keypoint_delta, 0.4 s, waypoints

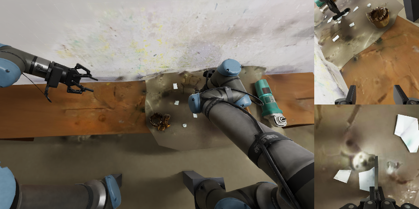R 281 714 285, 0 100 -1, 99 0 -15, 5. L -308 555 293, 73 68 -3, -43 43 -79, 55. Camera 736, 1 95 33, 100 -1 0

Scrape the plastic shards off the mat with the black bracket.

R474500505504499499495499501 L500500500498502496502498504
